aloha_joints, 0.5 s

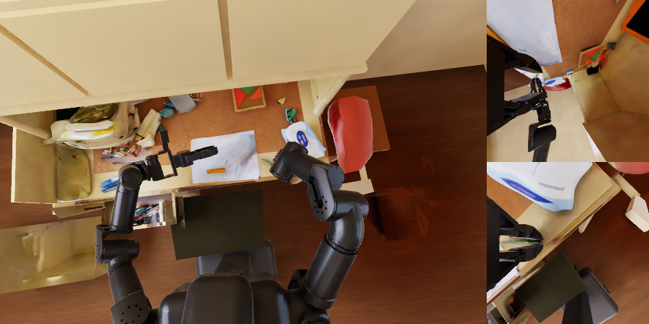R joints 54 -157 -19 -97 69 -35 -11, 434 -269 14, 1 1 -100, -76 65 0, 12. L joints -45 29 -31 -76 102 63 -8, 531 -1 148, 22 -95 -22, -34 -28 90, 49. Camera 279 -84 1187, 18 -2 -98, -13 -99 0
[-0.777, 0.513, -0.538, -1.330, 1.776, 1.097, -0.133, 0.52, 0.942, -2.742, -0.336, -1.686, 1.212, -0.607, -0.190, 0.13]

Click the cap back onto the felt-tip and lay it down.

[-0.777, 0.513, -0.538, -1.330, 1.775, 1.097, -0.133, 0.53, 0.946, -2.741, -0.338, -1.684, 1.214, -0.608, -0.188, 0.36]
